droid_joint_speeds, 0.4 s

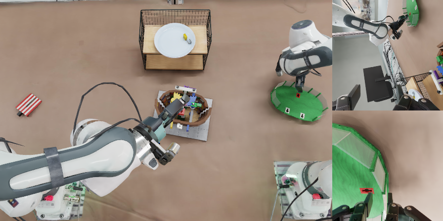R joints 19 21 -17 -132 -20 129 -50, 415 -588 35, -32 -38 -87, 90 -40 -16, 27. L joints -46 -26 -27 -146 114 155 -39, 209 -4 400, 69 -67 -25, -10 26 -96, 58. Camera -41 28 1065, 32 2 -95, -1 -100 -3

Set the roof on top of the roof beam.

[-0.02, 0.01, 0.02, 0.01, -0.01, -0.02, 0.00, 0.68, 0.00, 0.00, 0.00, 0.00, 0.00, 0.00, 0.00, 0.30]
